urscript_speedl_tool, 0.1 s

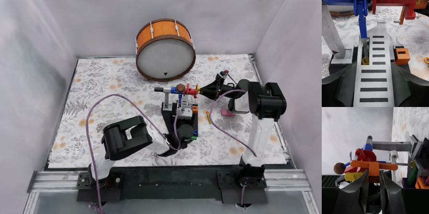R 187 731 527, -95 -2 32, -3 100 -3, 16. L 87 773 426, 12 10 99, 99 -1 -12, 54. Camera 853, -2 86 51, 100 2 0

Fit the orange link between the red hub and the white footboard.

speedl(in_tool([0.000, 0.000, 0.000, 0.00, 0.00, 0.00]), a=5) # right
rq_move(255) # right
speedl(in_tool([0.000, 0.000, 0.000, 0.00, 0.00, 0.00]), a=5) # left
rq_move(216) # left
